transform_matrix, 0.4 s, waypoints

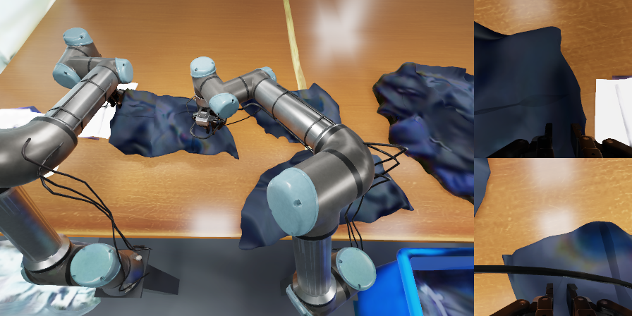R 506 77 206, 0 0 -100, 18 98 0, 19. L 630 488 214, 1 0 -100, 17 99 0, 24. Camera -100 -21 1004, 51 -1 -86, 1 -100 1
right matrix: -0.983 0.184 0.000 0.506 0.184 0.983 -0.002 0.077 0.000 -0.002 -1.000 0.206; gripper: 0.019
left matrix: -0.985 0.171 0.011 0.630 0.171 0.985 0.002 0.488 -0.010 0.004 -1.000 0.214; gripper: 0.024

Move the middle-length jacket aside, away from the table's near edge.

right matrix: -0.997 0.079 -0.004 0.672 0.079 0.997 -0.005 0.043 0.003 -0.005 -1.000 0.183; gripper: 0.000
left matrix: -0.997 0.078 0.007 0.758 0.078 0.997 0.001 0.464 -0.007 0.001 -1.000 0.188; gripper: 0.000
